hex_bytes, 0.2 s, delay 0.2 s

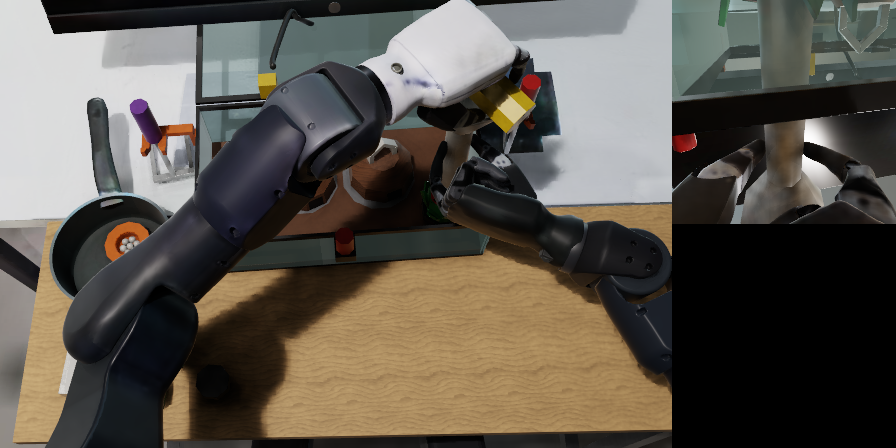R 113 715 413, -26 -4 97, -97 -4 -26, 26, tips 16 94 171, 16 137 186, 0 93 117, -19 97 120, -36 103 117. L 133 598 398, 48 86 16, 69 -49 54, 37, tips -4 91 164, -3 147 176, 10 97 112, 24 100 112, 41 104 109. Camera 874, -3 91 40, 100 4 0

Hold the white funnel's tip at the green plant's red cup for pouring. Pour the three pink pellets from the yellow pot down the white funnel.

800800800800800800FFF80080080080080080080080080080080080080080080081F7FC7F879C67773DFFF800800800800800800800800800800800800800800800
